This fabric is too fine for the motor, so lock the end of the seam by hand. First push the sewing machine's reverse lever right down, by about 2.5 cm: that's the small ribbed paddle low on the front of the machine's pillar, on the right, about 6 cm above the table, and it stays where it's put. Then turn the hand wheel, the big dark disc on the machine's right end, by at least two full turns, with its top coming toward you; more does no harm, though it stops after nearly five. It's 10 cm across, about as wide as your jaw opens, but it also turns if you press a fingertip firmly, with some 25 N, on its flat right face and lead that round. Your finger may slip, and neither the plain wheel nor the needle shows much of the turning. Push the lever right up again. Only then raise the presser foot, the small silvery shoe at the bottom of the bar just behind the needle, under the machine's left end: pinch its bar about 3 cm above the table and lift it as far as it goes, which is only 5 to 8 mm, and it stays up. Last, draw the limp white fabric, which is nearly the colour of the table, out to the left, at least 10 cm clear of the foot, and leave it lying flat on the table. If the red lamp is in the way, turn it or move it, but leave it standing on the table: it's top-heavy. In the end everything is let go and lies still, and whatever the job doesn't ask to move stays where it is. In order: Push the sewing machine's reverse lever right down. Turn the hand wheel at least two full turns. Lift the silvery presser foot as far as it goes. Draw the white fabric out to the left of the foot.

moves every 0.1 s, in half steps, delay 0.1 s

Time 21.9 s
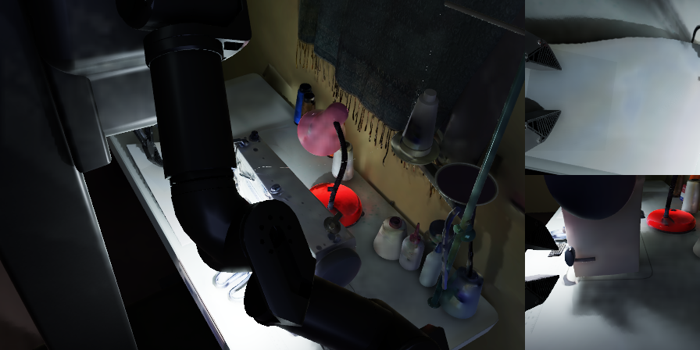C544 R525728384467561572528579445028e492627354 L435750522531591473435500424047e362624525

L478506538
L464506565
L457508579
L455508578
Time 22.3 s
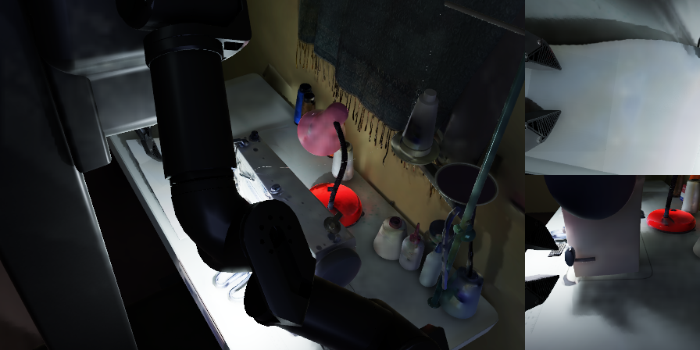C544 R525728384467561572528579445028e492627354 L432750531533590473435500424047e362623529

L454508575
L453508577
L454508575
L456508576
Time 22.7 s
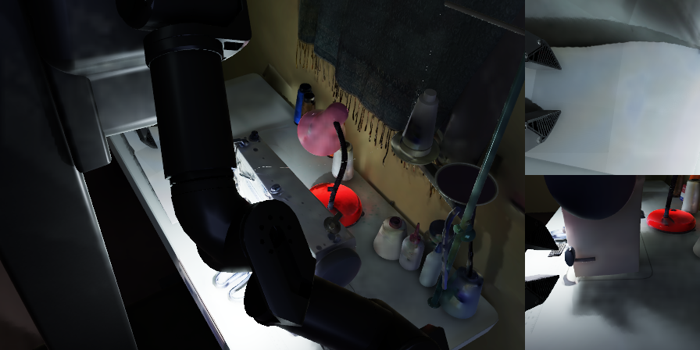C544 R525728384467561572528579445028e492627354 L426750544533590473435501424047e364622534

L454508575
L454508575
L463508558
L471508539
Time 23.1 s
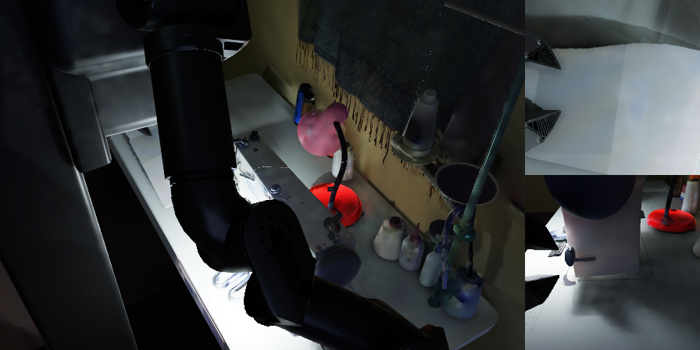C544 R525728384467561572528579445028e492627354 L420750558532591473435501424047e366622539

L483492516
L487478504
L493448496499500502510
L492426494499500502510
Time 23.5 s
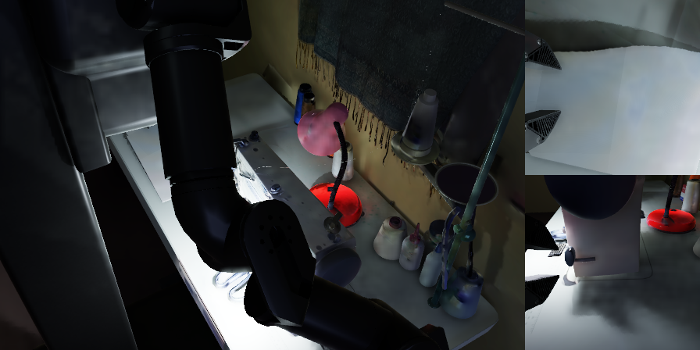C544 R525728384467561572528579445028e492627354 L419745560532591475437501423049e365618541

L488436492499502502513
L484454487499502502508
L486478488499502502505
L490494493
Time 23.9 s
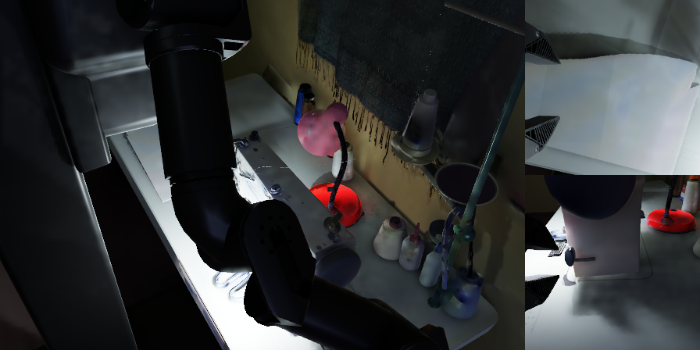C544 R525728384467561572528579445028e492627354 L418734560532591475436501423061e359609541

L494500495
L497500496
L497500496
L497500496
L497500496
hold
